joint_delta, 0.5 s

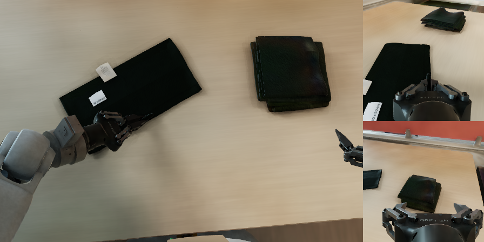R joints -121 73 71 135 19 -31 -37, 298 -350 180, 79 19 -58, 24 -97 1, 102. L joints 79 -51 -12 -101 -10 16 41, 386 81 17, 37 -73 -57, -89 -45 1, 9. Camera 91 17 1017, 27 -2 -96, -9 -100 0

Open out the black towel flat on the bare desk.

L433526467448461606546491
